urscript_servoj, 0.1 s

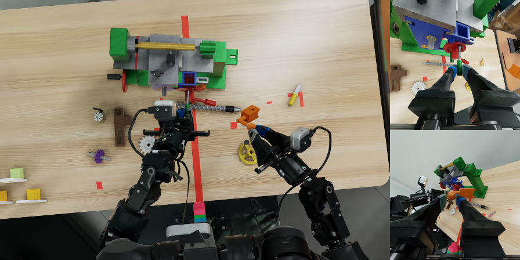R joints -41 47 16 124 82 15 -17, 261 -144 293, 78 59 -21, 36 -70 -61, 18. L joints -9 -11 30 112 -26 32 61, 326 8 214, 66 -36 -66, -13 -92 37, 11. Camera 175 0 1470, 8 -1 -100, -9 -100 0
servoj([-0.7212, 0.8198, 0.2830, 2.1650, 1.4345, 0.2645, -0.3021]) # right
rq_move(207) # right
servoj([-0.1653, -0.1833, 0.5206, 1.9599, -0.4600, 0.5648, 1.0572]) # left
rq_move(225) # left

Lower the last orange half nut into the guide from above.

servoj([-0.4386, 0.7379, 0.1966, 2.0814, 1.5674, 0.1942, -0.5553]) # right
rq_move(255) # right
servoj([-0.1510, -0.1580, 0.4981, 1.9586, -0.4438, 0.5449, 1.0750]) # left
rq_move(255) # left
